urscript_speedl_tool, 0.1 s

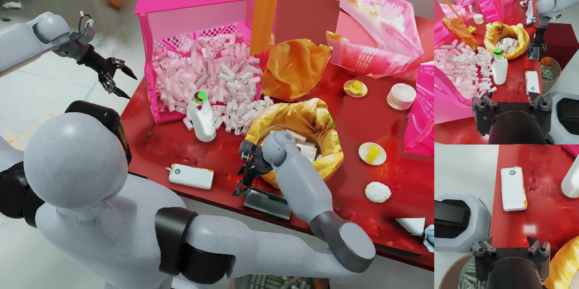R 72 1216 650, -38 92 9, 26 1 97, 84. L -274 970 877, 67 74 -8, -12 0 -99, 86. Camera 1275, 0 83 56, 100 -1 0

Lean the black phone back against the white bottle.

speedl(in_tool([-0.116, -0.018, -0.047, -0.04, -0.27, 0.04]), a=5) # right
rq_move(17) # right
speedl(in_tool([0.000, 0.000, 0.000, 0.00, 0.00, 0.00]), a=5) # left
rq_move(7) # left
